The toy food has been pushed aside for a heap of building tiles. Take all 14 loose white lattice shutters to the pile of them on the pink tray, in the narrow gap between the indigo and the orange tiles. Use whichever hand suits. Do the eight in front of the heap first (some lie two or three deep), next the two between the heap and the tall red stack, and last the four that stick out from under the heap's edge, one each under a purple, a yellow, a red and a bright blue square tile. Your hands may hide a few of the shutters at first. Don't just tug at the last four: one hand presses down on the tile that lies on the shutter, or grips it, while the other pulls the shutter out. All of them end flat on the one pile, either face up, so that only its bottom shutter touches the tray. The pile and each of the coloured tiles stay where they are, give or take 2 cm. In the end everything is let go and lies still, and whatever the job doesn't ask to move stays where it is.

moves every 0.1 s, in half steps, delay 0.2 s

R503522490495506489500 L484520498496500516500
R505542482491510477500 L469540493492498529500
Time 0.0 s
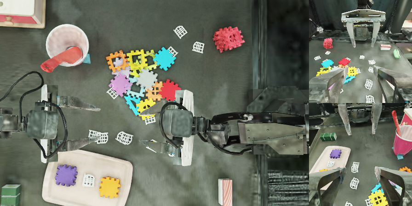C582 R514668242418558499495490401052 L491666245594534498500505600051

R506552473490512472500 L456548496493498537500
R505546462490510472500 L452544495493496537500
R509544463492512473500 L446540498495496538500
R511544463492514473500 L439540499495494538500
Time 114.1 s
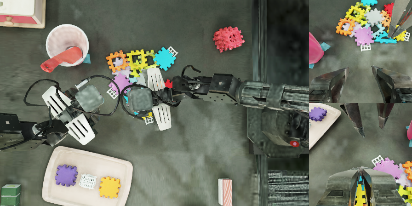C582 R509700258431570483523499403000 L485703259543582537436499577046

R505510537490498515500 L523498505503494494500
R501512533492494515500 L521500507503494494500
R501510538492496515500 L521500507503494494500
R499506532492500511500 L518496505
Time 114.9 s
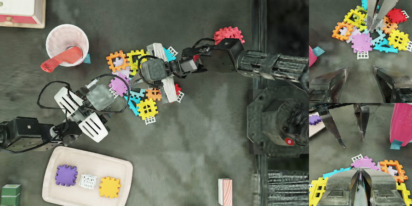C582 R509703269422558475530499404000 L491706260543581540432499574046

R480504509495502507500 L514498514503496496500
R480506511497502508500 L514498516501496496500
R482506512497500506500 L514496516501496496500
R488502510495502505500 L510492514501496496500
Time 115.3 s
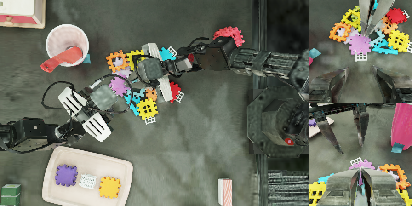C582 R505704269421555474531499405000 L493708261543580541432499573046

R495500507 L506490511
R497500508 L507488509
R497500508 L505488509
R497500508 L505488507
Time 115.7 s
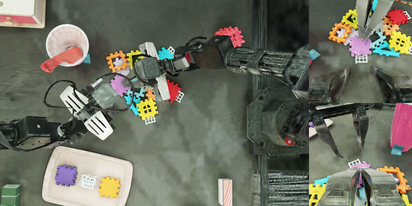C582 R505704270420554473532499405000 L494709262543580541432500573046

R497500506 L505490507
L503490507
L503490507
L502492502
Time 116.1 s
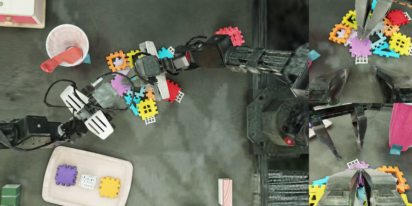C582 R504704270419553473531498405000 L494708262543580542431500572046

L504492501
L504492501
L502494500
hold
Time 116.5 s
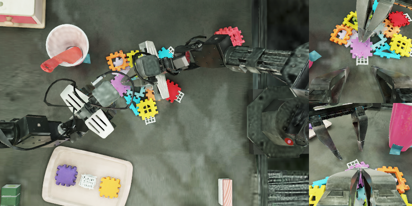C582 R504704270419553473530498405000 L494708263544580542431500572046

hold
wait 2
R498506500 L509508507
R494512499 L514516512
R495514495 L516518514
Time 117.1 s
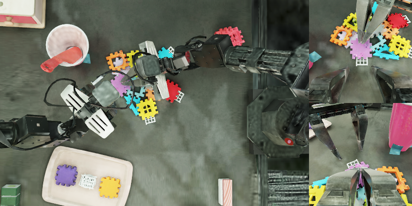C582 R504705271419553473530498405000 L495707263545579542431501572046

R499516494 L507522507
R501516496 L502522500
R501512494 L500520498
R503510494 L498522498
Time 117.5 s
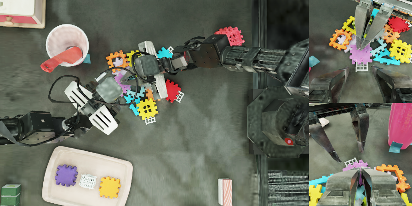C582 R504707271419553474530498404000 L497708265545579542430501572046

R505510493 L498522498
R507512493 L498522498
R507510493 L498522498
R509508493 L498522498
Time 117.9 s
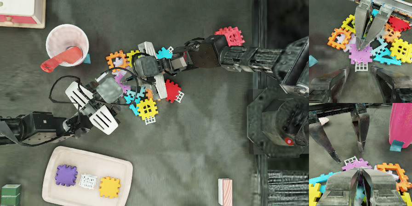C582 R504708271419552474530499405000 L497710265545579542430501572046

R509510493 L498520498
R509510491 L498520498
R509510491 L498520498
R509510491 L496518499
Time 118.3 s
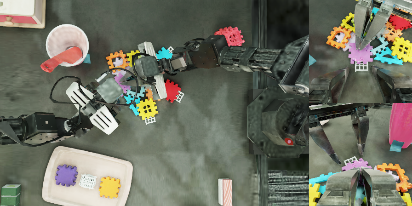C582 R503708271418552474530499405000 L497711265545579542430501572046

R509508493 L496516499
R507508495 L496514499
R507506495 L496514497
R505506497 L496514499
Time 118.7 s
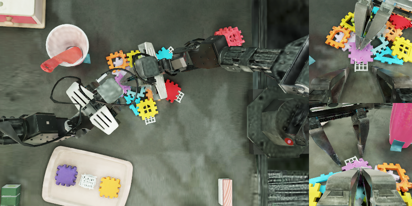C582 R504708271418551474530499405000 L497711265545579542431501572046

R505506497 L496512499
R504506499 L496512499
R502504498 L494512499
R502504498 L494512499
R502504498 L494512499
R502504498 L492512499
R502504498 L494512497
R502504498 L492512499
R502502498 L494512497
R502504498 L492512499
R502504498 L492512499
L492512499
R502504498 L492512499
R502504498 L492512497
R502504498 L494510499
R502504498 L492512499
R502504498 L496508497
R502502498 L496504497500500502500
R502504498 L497504495500500502495
R502504498 L498504498500500502495
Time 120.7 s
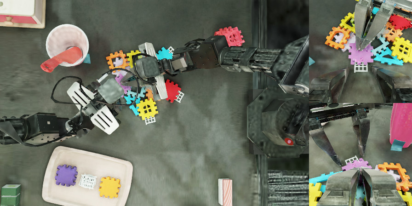C582 R504708270418551474530499405000 L498712265545579543431501572045

R502504498 L499504496500502500495
R502504498 L499504496500502500495
R502504498 L499502494500502500495
R502504498 L495504495500502502495
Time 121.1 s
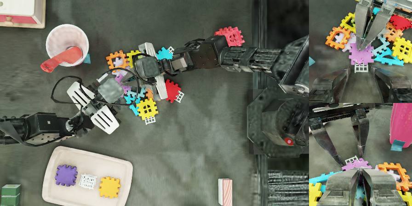C582 R504708270418551474530499405000 L498712265545578543431501572038

R502504498 L494504497500500502495
R502502498 L495504495498500502495
R502504498 L496502497500500502495
R502504498 L497504495500500500495
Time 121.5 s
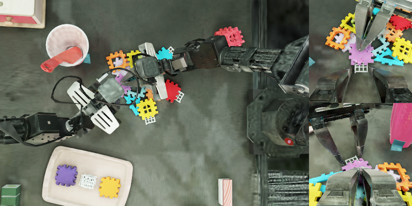C582 R504708270418551474530499405000 L498712265545578543431500572033

R502502498 L499502494498502500495
R502502498 L497504493500502500495
R502504498 L499502494500502500495
R502504498 L497502495500502502495
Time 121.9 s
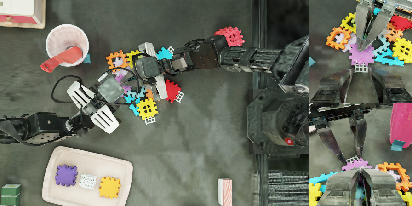C582 R504708270418551474530499405000 L498712265545578543431501572026

R502504498 L497502495500500502495
R502504498 L499504496500500500495
R502504498 L497504495498500500495
R502504498 L499504494498500500508
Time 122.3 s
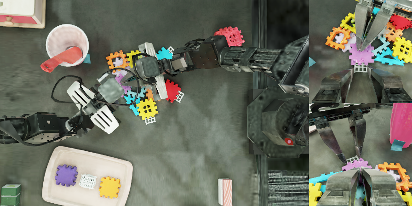C582 R504708270418551474530499405000 L498712265545579543431500572025

R502504498 L499504496
R502504498 L499504496
R502504498 L499504496
R502504498 L498502498
